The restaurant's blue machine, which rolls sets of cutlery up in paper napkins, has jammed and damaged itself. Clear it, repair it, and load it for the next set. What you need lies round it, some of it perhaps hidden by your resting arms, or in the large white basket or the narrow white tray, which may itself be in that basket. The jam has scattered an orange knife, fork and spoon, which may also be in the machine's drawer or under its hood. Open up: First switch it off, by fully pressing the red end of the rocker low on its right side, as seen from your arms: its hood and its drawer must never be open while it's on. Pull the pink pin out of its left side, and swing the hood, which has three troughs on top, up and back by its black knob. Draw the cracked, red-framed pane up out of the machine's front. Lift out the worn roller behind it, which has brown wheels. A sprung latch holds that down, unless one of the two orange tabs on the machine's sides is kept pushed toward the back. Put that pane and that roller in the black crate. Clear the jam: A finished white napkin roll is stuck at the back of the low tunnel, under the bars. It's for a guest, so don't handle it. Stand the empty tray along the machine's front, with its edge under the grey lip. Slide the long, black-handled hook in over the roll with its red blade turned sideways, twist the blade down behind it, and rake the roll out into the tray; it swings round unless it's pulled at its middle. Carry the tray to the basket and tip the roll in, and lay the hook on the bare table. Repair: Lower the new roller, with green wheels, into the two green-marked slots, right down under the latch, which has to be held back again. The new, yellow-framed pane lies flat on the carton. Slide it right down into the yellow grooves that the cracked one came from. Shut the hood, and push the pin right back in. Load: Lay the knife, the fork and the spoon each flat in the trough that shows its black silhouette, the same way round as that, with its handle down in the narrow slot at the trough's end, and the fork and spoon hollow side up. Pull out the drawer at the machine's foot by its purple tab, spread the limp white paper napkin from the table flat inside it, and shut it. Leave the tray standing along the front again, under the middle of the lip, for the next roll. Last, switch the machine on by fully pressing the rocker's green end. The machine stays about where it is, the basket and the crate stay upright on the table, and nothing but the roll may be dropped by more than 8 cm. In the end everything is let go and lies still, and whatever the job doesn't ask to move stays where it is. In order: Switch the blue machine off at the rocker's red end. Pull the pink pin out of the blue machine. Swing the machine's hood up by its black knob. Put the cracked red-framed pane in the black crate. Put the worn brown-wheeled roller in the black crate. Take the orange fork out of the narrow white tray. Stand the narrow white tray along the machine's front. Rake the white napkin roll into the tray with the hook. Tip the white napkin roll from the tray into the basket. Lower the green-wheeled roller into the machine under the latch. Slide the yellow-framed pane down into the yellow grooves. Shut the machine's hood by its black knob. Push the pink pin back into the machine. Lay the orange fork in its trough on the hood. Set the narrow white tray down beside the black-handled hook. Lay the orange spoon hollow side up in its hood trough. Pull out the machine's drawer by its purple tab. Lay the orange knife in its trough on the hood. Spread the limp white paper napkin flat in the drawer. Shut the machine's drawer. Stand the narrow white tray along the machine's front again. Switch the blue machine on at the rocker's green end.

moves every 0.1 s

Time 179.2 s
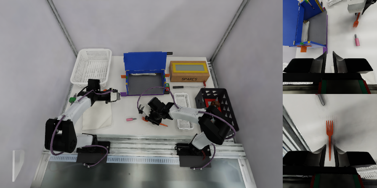C558 R517735341459590512529500596026 L465705371583549526505541409020

hold
hold
R501483500
R500465500
R507452504501507501500
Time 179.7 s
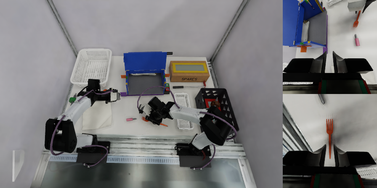C558 R517731341460591513529500596026 L465705371583549526505541409020

R512445509504513503500
R524461510505520502500
R533478511504525500500
R536490514504529499500
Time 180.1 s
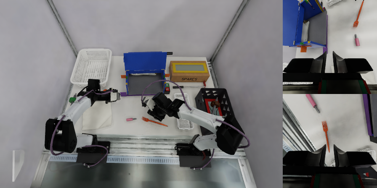C558 R521717344457586526544495590026 L465705371583549526505541409020

R538498514503530499500
R539502512504530499500
R538500514505530500500
R536499515506530501500
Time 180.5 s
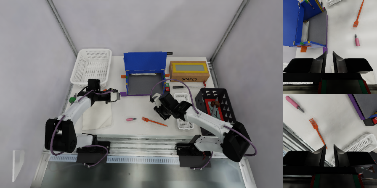C558 R531716347465585540566491575026 L465705371583549526505541409020

R535497517507531501500
R534497518507531502500
R534496519508531502500
R535496520508531502500
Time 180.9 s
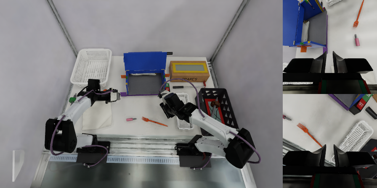C558 R540714351477581554584489553026 L465705371583549526505541409020

R535495519509531502500
R526497515507523501500
R524498514506522501500
R523498513506520501500
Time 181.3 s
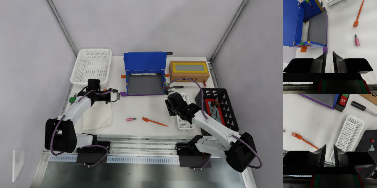C558 R546713355487577562594488533026 L465705371583549526505541409020

R524498513506521501500
R519499510505516500500
R517499509504514500500
R516500509504513500500
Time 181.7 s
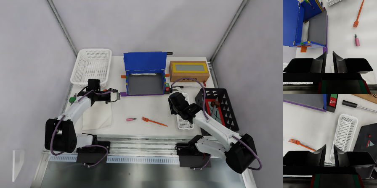C558 R550712357495575566597489520026 L465705371583549526505541409020

R517500509504513500500
R516499508504513500500
R516499508504512500500
R516499508504512500500
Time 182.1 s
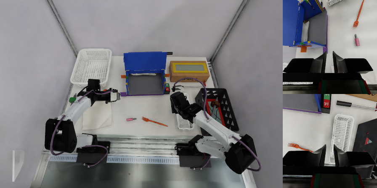C558 R553712358500573568599489512026 L465705371583549526505541409020

R514499507504510500500
R512500505503508499500
R509501504502506499500
R508501504502505499500
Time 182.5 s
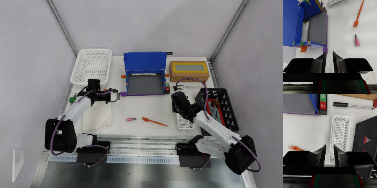C558 R554711359502572569599490507026 L465705371583549526505541409020

R508502504501504499500
R508502504501504498500
R506502503501503498500
R504501502
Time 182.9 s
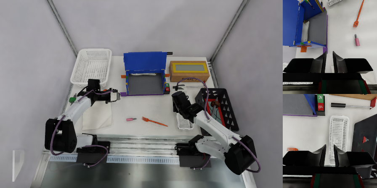C558 R556711360505571570599489504026 L465705371583549526505541409020

R502502501
hold
hold
hold
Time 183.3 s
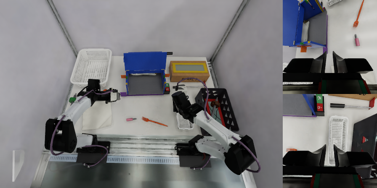C558 R556711360506571570599489503026 L465705371583549526505541409020

R499509498499501500500
R499516497
R498522496
R496523497500501501500
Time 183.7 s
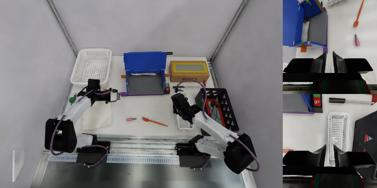C558 R558717359508573568599487502026 L465705371583549526505541409020

R495519499
R494516500503500502500
R494509501503500502500
R494507502503499501500
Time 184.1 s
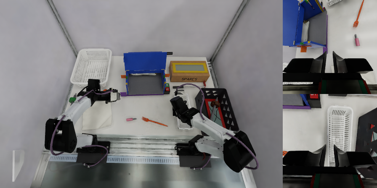C558 R558723358509572568599487500026 L465705371583549526505541409020

R493505504
R494507503
R494505501
R494504501
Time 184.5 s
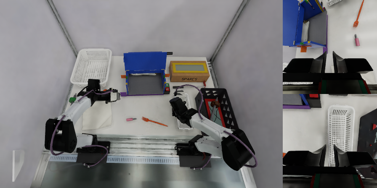C558 R558725358509572569599488500026 L465705371583549526505541409020

R494505502
R495507502
R495506500
R495502500
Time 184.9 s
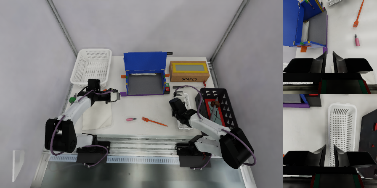C558 R557727359509572569599487500026 L465705371583549526505541409020

R495499501
R496499500
R496499500
R497500499
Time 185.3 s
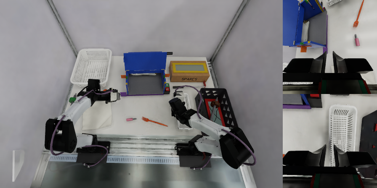C558 R557727359508571570599488500026 L465705371583549526505541409020

R497500499
hold
hold
hold
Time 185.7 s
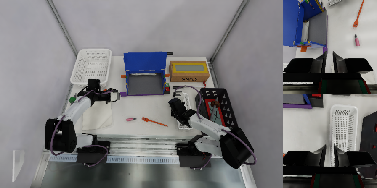C558 R556727359507571570599488501026 L465705371583549526505541409020

hold
R501500500500500500475
R501500500500500500475
R501500500500500500485
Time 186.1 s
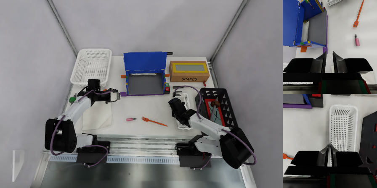C558 R556727359508571570599488501007 L465705371583549526505541409020

R500500500500500500494
R500500500500500501494
R500500500500500500494
R500490500
R500481500
R500468500
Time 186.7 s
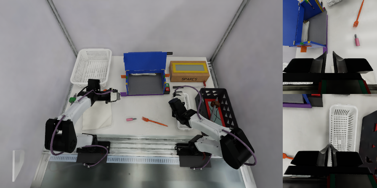C558 R556727358508571570599488501007 L465705371583549526505541409020

R498457501
R484452493499494501494
R474456481496488500494
R467467470494482498494
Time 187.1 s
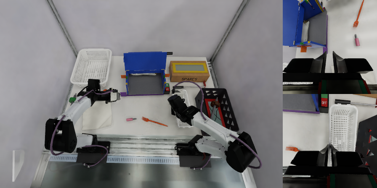C558 R551714356502571570599489509007 L465705371583549526505541409020

R468475466492481497494
R476481471493484497494
R477484475494483498494
R475485477494480499494
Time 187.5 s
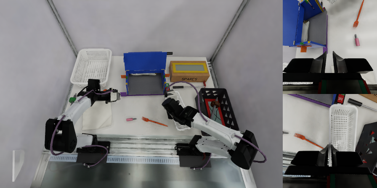C558 R543710349494575566596486525007 L465705371583549526505541409020

R473488478495475500494
R472489480496472500494
R474491483497470501494
R475492485498468501494
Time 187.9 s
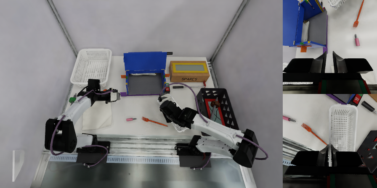C558 R537710343480579558587487548007 L465705371583549526505541409020

R475493486498467502494
R473495487499466503494
R473497488499466503494
R473500490499465504494
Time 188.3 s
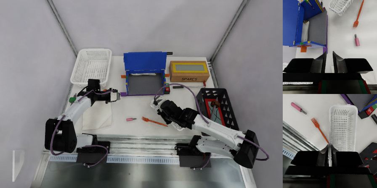C558 R531710339464580549570489570007 L465705371583549526505541409020

R472501495500465504494
R471502499500465504494
R469503507501465505494
R466503512502465506494
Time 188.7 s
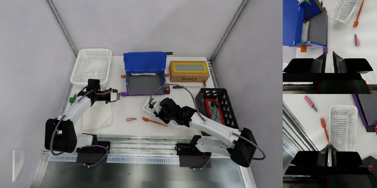C558 R526713340453581535549491587007 L465705371583549526505541409020

R462500521503465508494
R459496527505465510494
R463488524506472511494
R462482525508473513494
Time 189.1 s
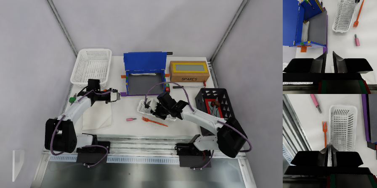C558 R521719345447582522529494595007 L465705371583549526505541409020

R464479523508475513494
R466482524506477512494
R470484522505480511494
R473484517505482511494
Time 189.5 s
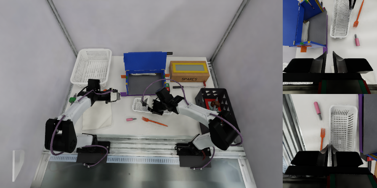C558 R514720351440578514512492599007 L465705371583549526505541409020

R476483514505484510494
R477482512504486510494
R479483513504487509494
R480484512503488509494
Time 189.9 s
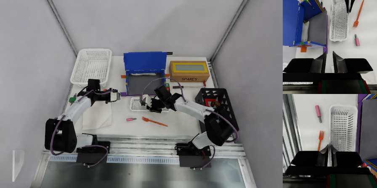C558 R511720354437577510504491600007 L465705371583549526505541409020

R481484512503488509494
R481484511503489509494
R483483509503490508494
R485483506502492508494
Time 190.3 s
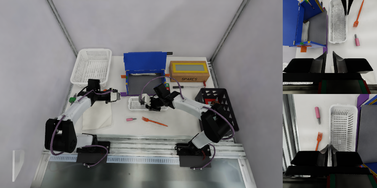C558 R510720356435576507500490600007 L465705371583549526505541409020

R487483504502493508494
R488484503501494507494
R489484503501495507494
R489485503501495507494
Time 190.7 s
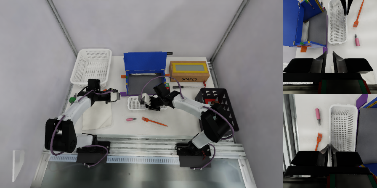C558 R509719356434575506498490599007 L465705371583549526505541409020

R490486503501495506494
R493491500500496504494
R496496498500498502494
R499501497
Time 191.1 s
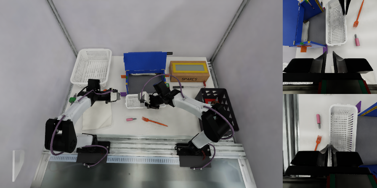C558 R506715358430571505495488599007 L465705371583549526505541409020

R501502498
R501503498
R501503498
R501502498
R501502498
R502503498
R502502499
R502502499
R502502499
R502502499
R502502499
R502502499
R502502499
R502501500
hold
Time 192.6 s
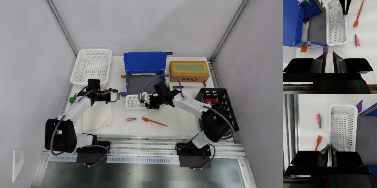C558 R506716357430571504494488599007 L465705371583549526505541409020

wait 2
R501504500
R501507500
R501513501
R499515503
R498518505
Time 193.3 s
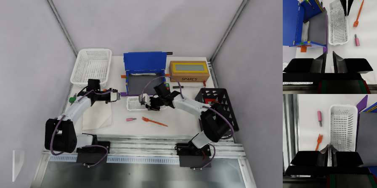C558 R507719356431572504494490599007 L465705371583549526505541409020

R497520505
R497521505
R497520506
R496513507
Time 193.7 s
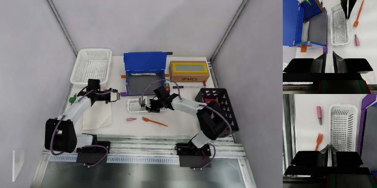C558 R508726355431573503494490599007 L465705371583549526505541409020

R496506507502500502494
R496502511
R497502514
R497502518
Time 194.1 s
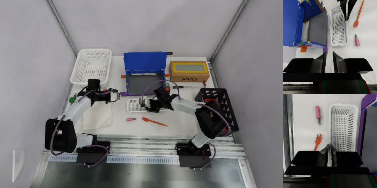C558 R507727356431572504495490599007 L465705371583549526505541409020

R497500521
R497500521
R498500519
R498500516
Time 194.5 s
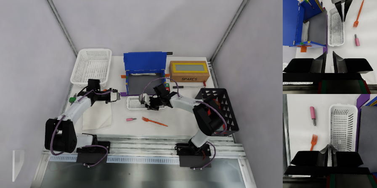C558 R507727361430571505497489599007 L465705371583549526505541409020

R499500514
R499500514
R499500514
R499500512
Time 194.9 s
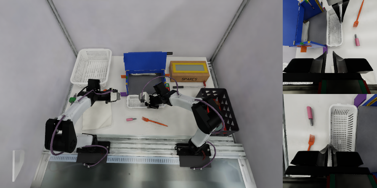C558 R507727363430571505496489599007 L465705371583549526505541409020

R499500509
R499500506
R499500505
R499500505
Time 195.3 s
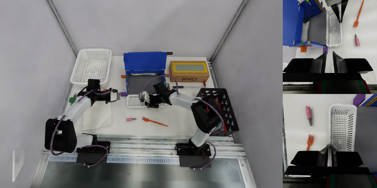C558 R506727365430571505496489599007 L465705371583549526505541409020

R500500504
R500500503
hold
hold
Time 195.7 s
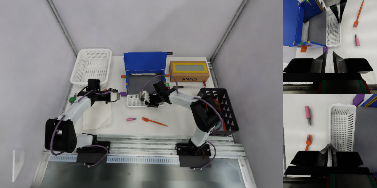C558 R506727366430572504495489599007 L465705371583549526505541409020

hold
hold
R500500500500500500520
R500500499500500500520
R500500500500500500517
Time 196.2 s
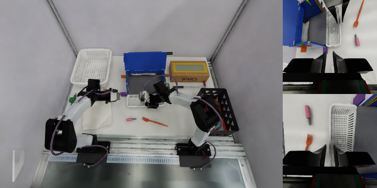C558 R507727366430572504495489599026 L465705371583549526505541409020

hold
hold
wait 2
R500481501
R500464501500501501500
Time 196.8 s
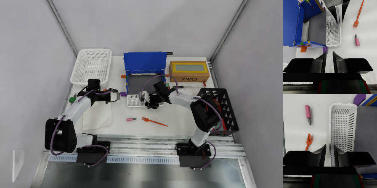C558 R507727366431572503494490599026 L465705371583549526505541409020

R508455505500508502500
R517451509500516504500
R526462509498523505500
R530475511496528504500
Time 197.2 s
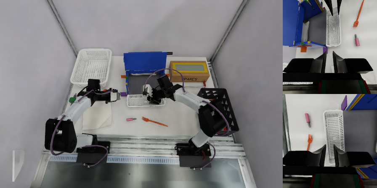C558 R510713370429569513507488599026 L465705371583549526505541409020

R531488510494530504500
R532497509493530503500
R531496511494531504500
R530491514496531505500
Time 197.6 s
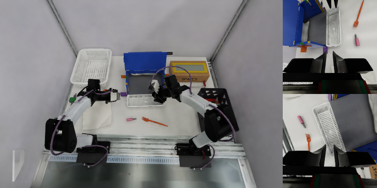C558 R520712373433569527533495594026 L465705371583549526505541409020

R529489515498532505500
R530489516498532506500
R530490516498532505500
R531490516498532506500
